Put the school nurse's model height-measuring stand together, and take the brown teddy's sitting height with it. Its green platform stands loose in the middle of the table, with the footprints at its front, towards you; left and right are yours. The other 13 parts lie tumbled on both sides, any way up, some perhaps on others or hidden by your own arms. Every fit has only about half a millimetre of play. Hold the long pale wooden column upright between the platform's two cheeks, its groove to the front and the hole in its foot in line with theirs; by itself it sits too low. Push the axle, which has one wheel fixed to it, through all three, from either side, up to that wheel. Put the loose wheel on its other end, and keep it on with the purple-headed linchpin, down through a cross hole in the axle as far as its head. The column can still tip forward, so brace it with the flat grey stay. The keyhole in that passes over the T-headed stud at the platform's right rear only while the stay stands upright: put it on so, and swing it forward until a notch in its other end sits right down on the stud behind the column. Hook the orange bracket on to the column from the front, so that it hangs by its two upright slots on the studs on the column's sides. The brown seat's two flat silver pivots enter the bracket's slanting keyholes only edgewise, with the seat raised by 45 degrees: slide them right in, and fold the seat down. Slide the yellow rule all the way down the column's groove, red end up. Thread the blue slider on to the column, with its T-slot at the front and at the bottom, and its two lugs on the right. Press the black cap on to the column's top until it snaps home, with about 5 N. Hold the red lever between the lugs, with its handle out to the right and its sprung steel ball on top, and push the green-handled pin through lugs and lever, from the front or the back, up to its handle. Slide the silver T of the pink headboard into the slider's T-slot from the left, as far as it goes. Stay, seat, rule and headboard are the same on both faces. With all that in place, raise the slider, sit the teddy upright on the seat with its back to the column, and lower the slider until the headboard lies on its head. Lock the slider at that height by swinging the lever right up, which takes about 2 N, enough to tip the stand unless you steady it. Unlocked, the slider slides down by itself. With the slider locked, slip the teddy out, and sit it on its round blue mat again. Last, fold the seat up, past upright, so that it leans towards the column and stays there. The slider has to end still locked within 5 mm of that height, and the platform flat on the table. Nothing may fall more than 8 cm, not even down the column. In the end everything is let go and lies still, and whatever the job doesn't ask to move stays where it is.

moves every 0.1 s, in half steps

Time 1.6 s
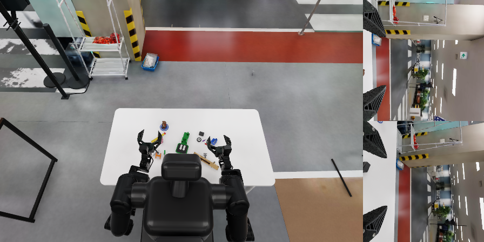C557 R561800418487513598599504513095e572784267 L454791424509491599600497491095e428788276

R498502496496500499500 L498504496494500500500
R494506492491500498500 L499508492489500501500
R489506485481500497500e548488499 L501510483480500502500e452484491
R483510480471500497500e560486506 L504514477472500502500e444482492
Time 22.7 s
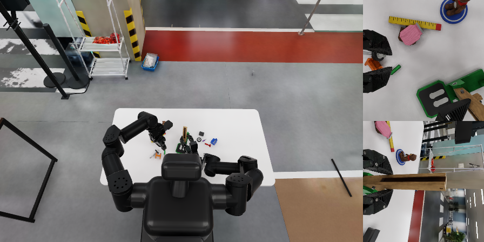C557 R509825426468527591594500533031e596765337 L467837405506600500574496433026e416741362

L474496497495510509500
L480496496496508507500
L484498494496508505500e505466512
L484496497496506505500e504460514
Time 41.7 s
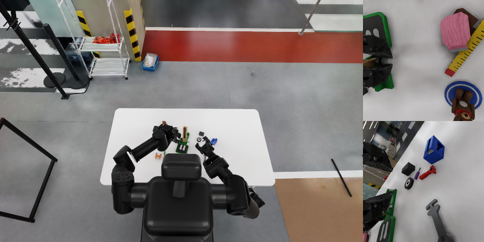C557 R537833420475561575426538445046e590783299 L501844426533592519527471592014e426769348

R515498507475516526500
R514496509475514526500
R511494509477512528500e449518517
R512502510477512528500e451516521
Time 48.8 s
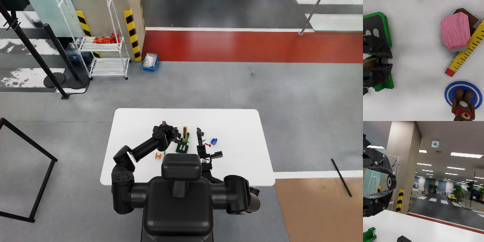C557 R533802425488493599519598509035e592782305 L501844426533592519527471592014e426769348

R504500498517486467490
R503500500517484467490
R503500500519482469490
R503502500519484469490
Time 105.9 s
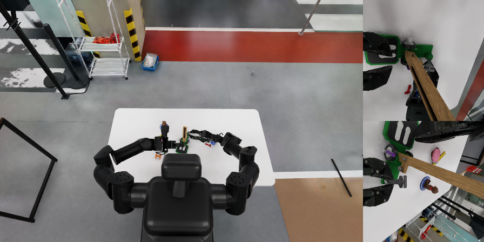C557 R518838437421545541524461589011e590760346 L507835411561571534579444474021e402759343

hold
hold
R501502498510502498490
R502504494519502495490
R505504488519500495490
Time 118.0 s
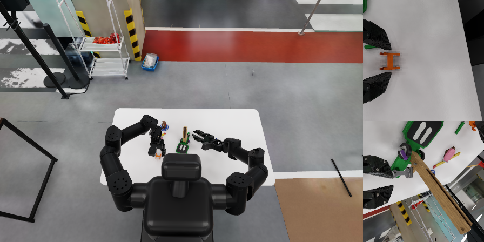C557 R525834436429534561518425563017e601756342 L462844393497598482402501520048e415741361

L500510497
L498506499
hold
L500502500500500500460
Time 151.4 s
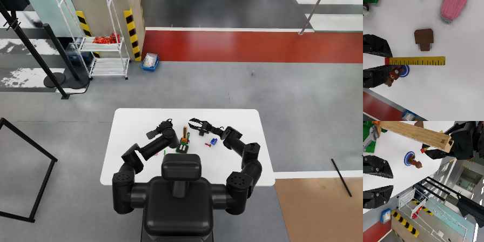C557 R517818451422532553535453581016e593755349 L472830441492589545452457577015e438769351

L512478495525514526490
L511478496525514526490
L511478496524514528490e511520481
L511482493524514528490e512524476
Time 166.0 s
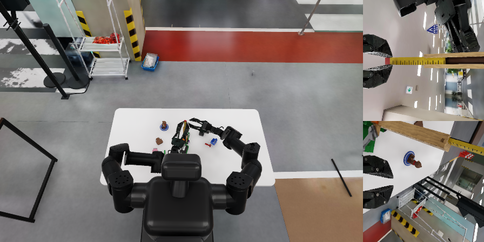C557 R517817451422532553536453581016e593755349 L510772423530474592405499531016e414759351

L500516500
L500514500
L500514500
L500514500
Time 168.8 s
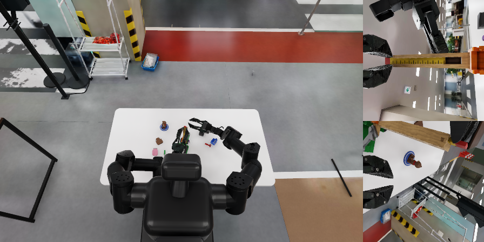C557 R517817451422532553536453581016e593755349 L510790423530474592405499531015e421769346

hold
hold
L499500502498500499514
L500500500498500499509
L500500500501500498507
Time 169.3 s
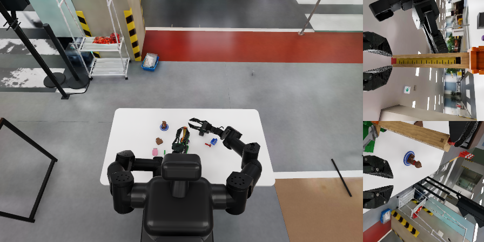C557 R517817451422532553536453581016e593755349 L510790423530474592405500531022e421769346

hold
hold
hold
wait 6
L493504489
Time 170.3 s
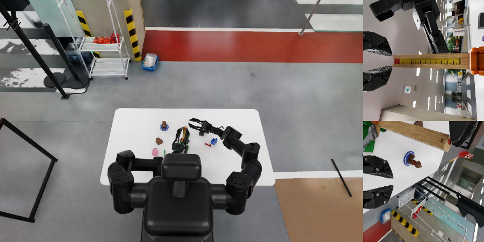C557 R517817451422532553536453581016e593755349 L510790423530474592405500531023e421769345

L488508480
L481518473493496499500
L476526472487492500500
L467534483478486498537
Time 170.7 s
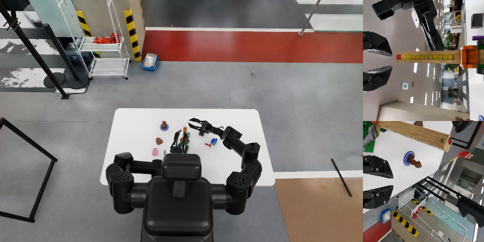C557 R517817451422532553536453581016e593755349 L505794419525479595403502526027e418770343

L461538496471482497537
L459538499470480496528
L459538499470480496510
L459542499469478497500
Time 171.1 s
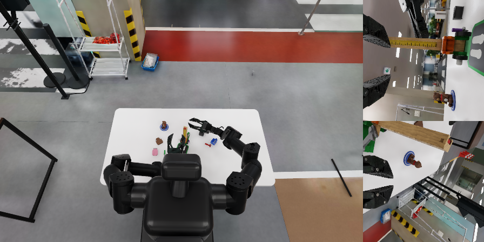C557 R517817451422532553536453581016e593755349 L496803419509500600401509509059e415770342

L457540501467478496500
L459538499468480494500
L457538498470478496500e489506485
L459540499470478496500e493508486
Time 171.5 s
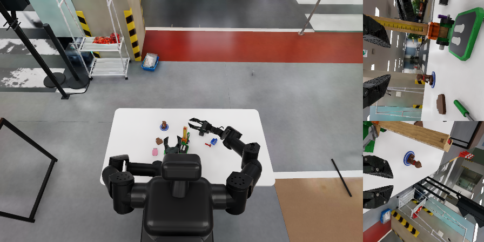C557 R517817451422532553536453581016e593755349 L487811419494523597401511491059e413770340

L457542498468478494500
L457538501470478496500
L459536502470478496500
L459536502470478496500
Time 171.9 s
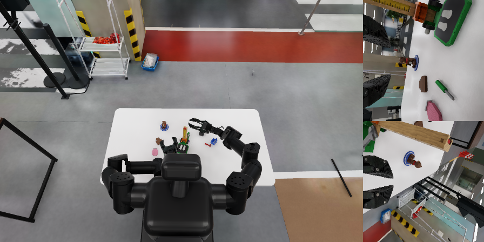C557 R517817451422532553536453581016e593755349 L478821419479546587405510472059e413770340

L461534503471478497500
L458534504471478497500e501502498
L456536505470478496500e503504497
L458542504470478496500
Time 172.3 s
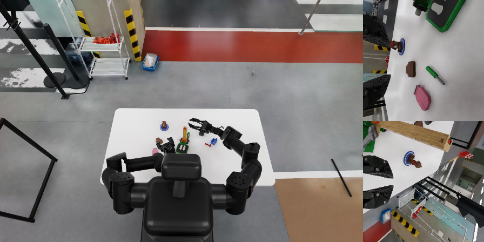C557 R517817451422532553536453581016e593755349 L469829419468564570411504455059e413770340

L465538504476482498500
L478522505486490498500
L485518511493494499500
L488522511
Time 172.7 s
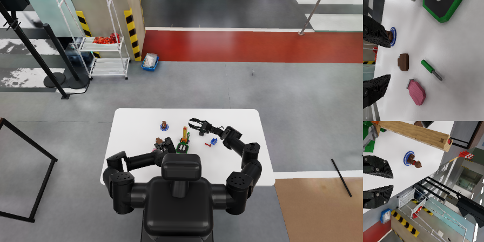C557 R517817451422532553536453581016e593755349 L465835420464571561414501449059e414770341

L489522509497498500500
L492520506
L493516505497498500500
L495512503
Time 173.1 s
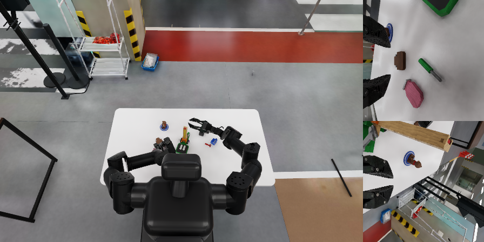C557 R517817451422532553536453581016e593755349 L463838421463572559415500447059e415770341

L496512505
L496512505
L496514505
L499512504
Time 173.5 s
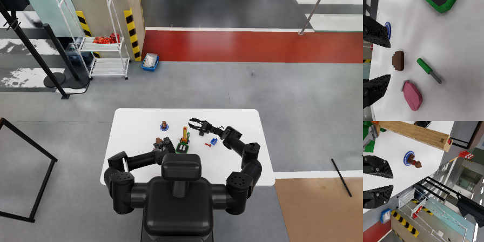C557 R517817451422532553536453581016e593755349 L462840423463572559415500447059e416770341

L499508502
hold
hold
hold
L499512502
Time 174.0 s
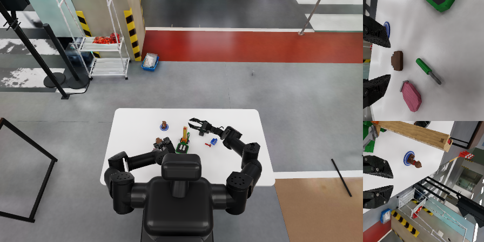C557 R517817451422532553536453581016e593755349 L462841423463572559415500447059e416771341

L495520506
L495516503
L497512503
L499512504
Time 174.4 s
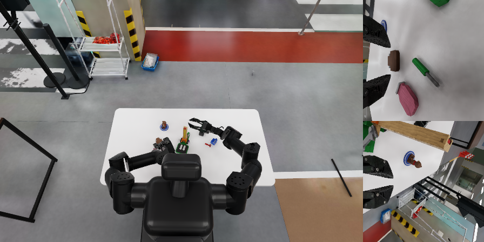C557 R517817451422532553536453581016e593755349 L461844424463572559415500448059e417771341

L496514505
L496510502
L497508503
L498508506
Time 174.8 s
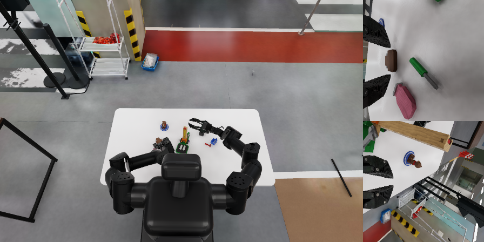C557 R517817451422532553536453581016e593755349 L461846425463572559415500447059e417771341

L498506506
L498506506
L499504504
hold
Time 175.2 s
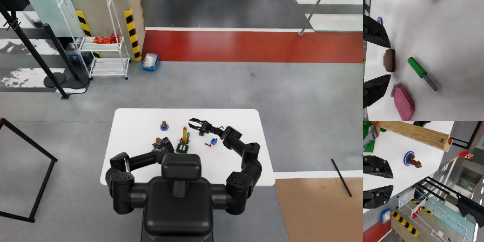C557 R517817451422532553536453581016e593755349 L460847426463572559415500447059e418771341

L500498500500500500460
L502498501500500500460
L502498501500500500460
L500500500500500500460
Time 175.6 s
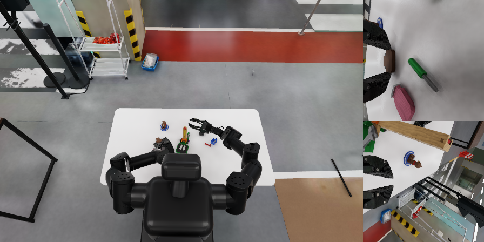C557 R517817451422532553536453581016e593755349 L460847426463572559415500447047e418771341

L499500502500500500460
L499500502500500500460
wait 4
L496486502
L495472503
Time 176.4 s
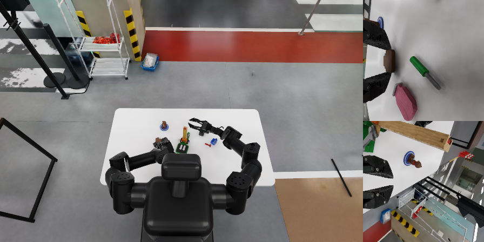C557 R517817451422532553536453581016e593755349 L459845426463572559415499447047e417771342

L499456504501504498490
L503450503501508498490
L504466501501518498490
L506486502501526498490
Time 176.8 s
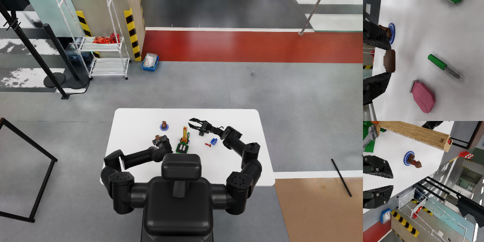C557 R517817451422532553536453581016e593755349 L460838427469572562410500455048e410767342

L501500498502532501490
L503502500502536501490
L502504501502536501490
L500502503502536501490
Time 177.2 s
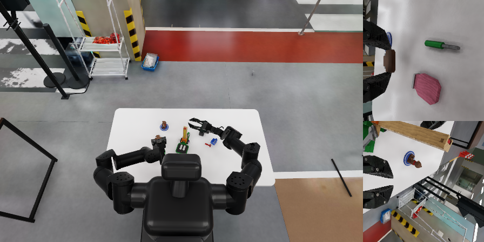C557 R517817451422532553536453581016e593755349 L460839428486571569402501480048e402762340

L500502500500534500490
L500502500502532501490
L500508500502522501490
L500514497499510502490
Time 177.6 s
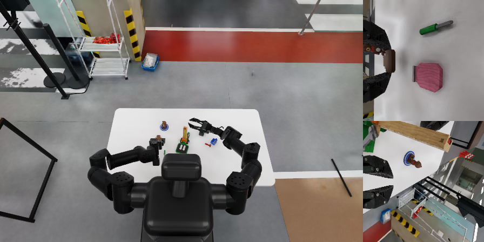C557 R517817451422532553536453581016e593755349 L460841428499571570400500498048e396757338

L500516497499506502490
L500514500502506501490
L500514500
L501518498
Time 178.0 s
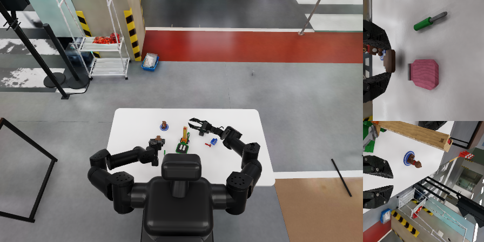C557 R517817451422532553536453581016e593755349 L460843428501571571400500501048e396758338

L504516498
L503510497
L503504497
L503502497
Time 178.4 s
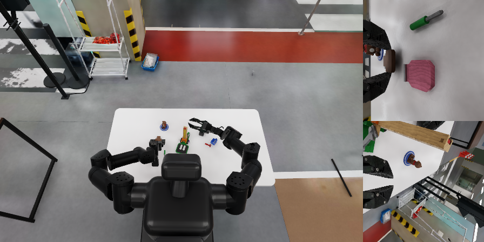C557 R517817451422532553536453581016e593755349 L460845428501571571400500501048e397758338

L503502497
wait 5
L501504498
L503510500
L501514498
L498512499
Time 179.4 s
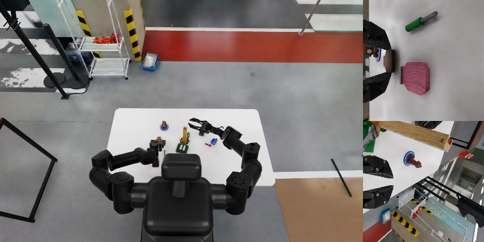C557 R517817451422532553536453581016e593755349 L461846427501571571400500501048e398759338

L497508500
L499504502
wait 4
L500500500
hold
hold
hold
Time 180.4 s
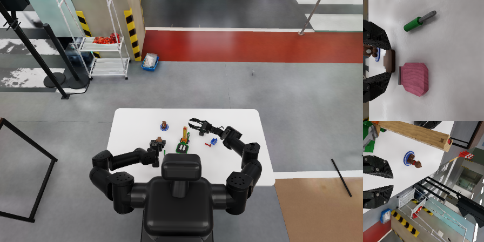C557 R517817451422532553536453581016e593755349 L461847428501571571400500501048e398760338

L500500500500500500514
L500500500500500500513
L500500500500500500511
L500500500500500500505
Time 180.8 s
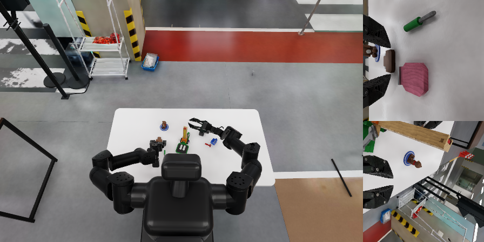C557 R517817451422532553536453581016e593755349 L461847427501571571400500501058e398760338

hold
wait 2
L498492490
L496482483
L498472475498500493500
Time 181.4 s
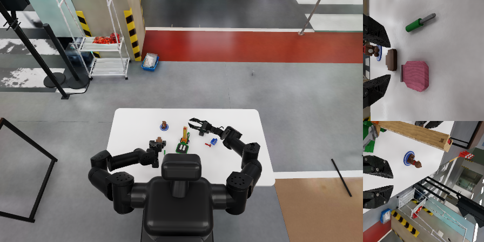C557 R517817451422532553536453581016e593755349 L461845425501571570400500501059e396758337

L503466471496500489500
L503470484494498479500
L505478494490498468500
L497480500490496465500
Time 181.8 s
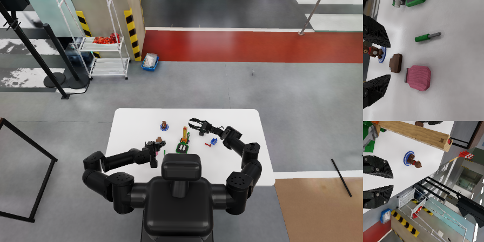C557 R517817451422532553536453581016e593755349 L462840422513574566402518500059e390754333

L496480502490494465500
L496482502488494464500
L495482503490492463500
L492484504490492465500
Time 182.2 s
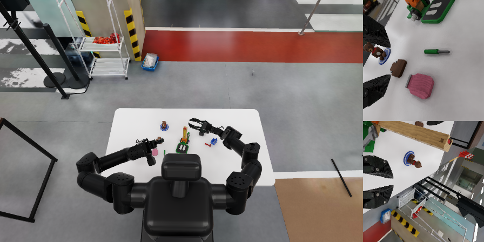C557 R517817451422532553536453581016e593755349 L462836422531573560410544493059e385751329

L493486502490492465500
L493486502490490465500
L492488501489490467500
L494488500490490468500
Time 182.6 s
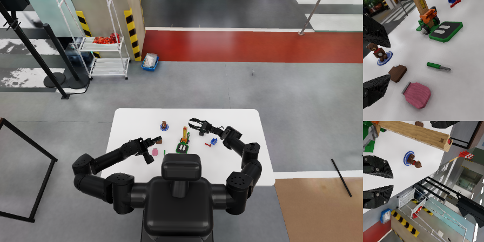C557 R517817451422532553536453581016e593755349 L462833422546568557426565483059e382749326

L493488502491488467500
L494492500490488465500
L492494501489488467500
L492492501489488467500
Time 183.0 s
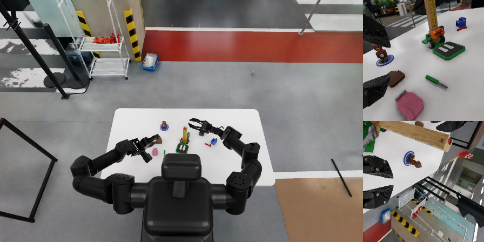C557 R517817451422532553536453581016e593755349 L463831421558558556447580472059e381749324

L492494501489486467500
L493496502490484468500
L496496499490484468500
L500498497489484467500
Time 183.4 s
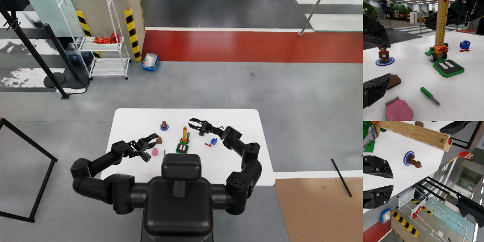C557 R517817451422532553536453581016e593755349 L462829422565547559471588461059e382750322

L500498500487484468500
L500500500489482470500
L497500500489482470500e507524482
L498504496489482470500e508526481
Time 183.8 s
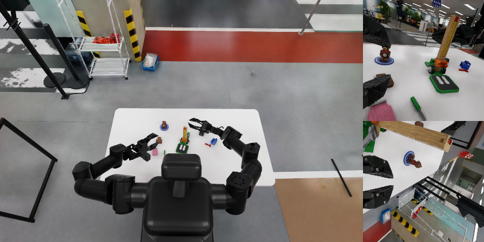C557 R517817451422532553536453581016e593755349 L463828422567537564497588452059e383754320

L496502499489478470500
L497504497486478470500
L500504497488478471500
L498506499488478471500
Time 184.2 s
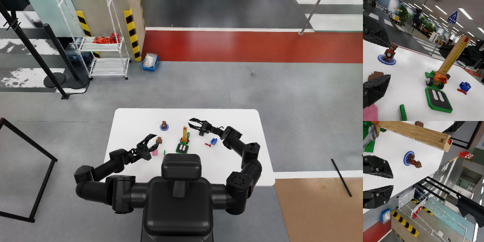C557 R517817451422532553536453581016e593755349 L462828422563529572525580446059e384758317

L500508497488478471500
L498508496486478473500
L498510496486478473500
L500508497488476474500
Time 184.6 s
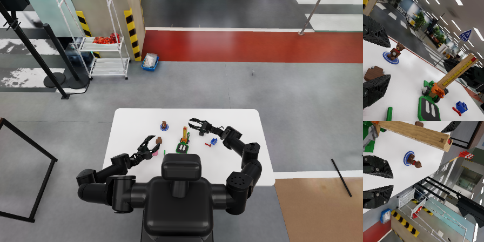C557 R517817451422532553536453581016e593755349 L461830422556524580549568445059e386762315

L503510497485476474500
L504510495485476474500
L503508497487474476500
L503512497484474476500
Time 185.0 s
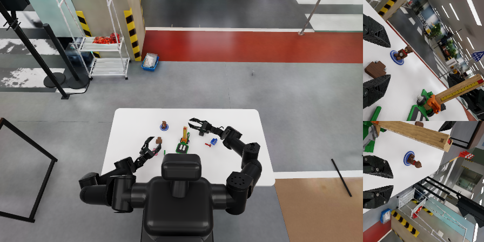C557 R517817451422532553536453581016e593755349 L461832422544524587570551450059e388765312

L503510497484474476500
L501510498485474477500
L504512495484474479500
L503514497483474480500
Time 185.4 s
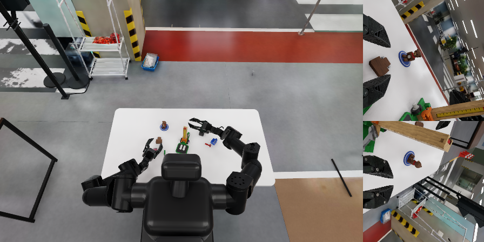C557 R517817451422532553536453581016e593755349 L460835422530529591586533461059e391769310

L504512498484474479500
L501512498483472480500e523524485
L503514497483472480500
L501510498484472482500
